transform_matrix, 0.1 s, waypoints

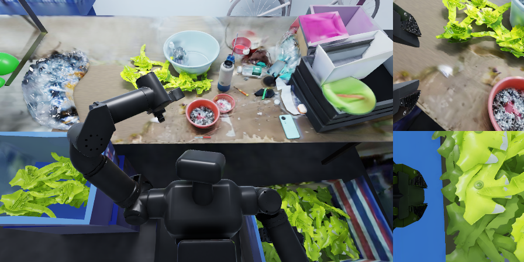R -87 -380 -331, 0 16 -99, -100 -4 0, 0. L 460 213 217, 45 19 -87, -73 -48 -48, 59. Camera -143 39 1073, 49 -3 -87, -3 -100 2
right matrix: 0.036 -0.999 -0.005 -0.087 -0.986 -0.037 0.162 -0.380 -0.162 -0.001 -0.987 -0.331; gripper: 0.000
left matrix: 0.510 -0.733 0.449 0.460 -0.856 -0.482 0.186 0.213 0.080 -0.480 -0.874 0.217; gripper: 0.059

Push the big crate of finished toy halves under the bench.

right matrix: 0.051 -0.999 0.003 -0.081 -0.976 -0.049 0.214 -0.349 -0.214 -0.014 -0.977 -0.327
left matrix: 0.503 -0.738 0.450 0.459 -0.861 -0.476 0.180 0.214 0.081 -0.478 -0.875 0.217; gripper: 0.058
